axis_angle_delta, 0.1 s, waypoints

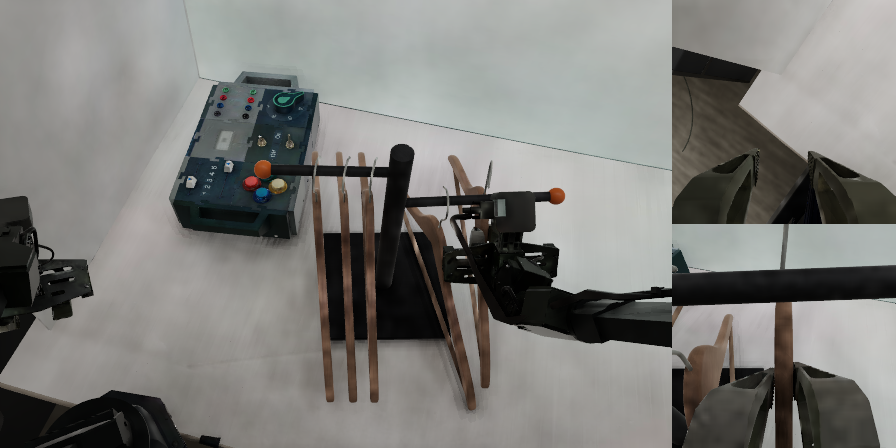R 383 -146 173, 86 11 -50, 14 -99 2, 12. L 153 440 184, 5 30 -95, 50 -83 -24, 39. Camera -88 5 835, 56 8 -82, 14 -99 0

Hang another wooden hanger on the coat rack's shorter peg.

right position: 0.3 -0.1 0.4; rotation: -0.07 -0.77 0.63 0.6; gripper: 0.0
left position: 0.0 0.0 0.0; rotation: -0.27 -0.31 -0.91 0.2; gripper: 4.0
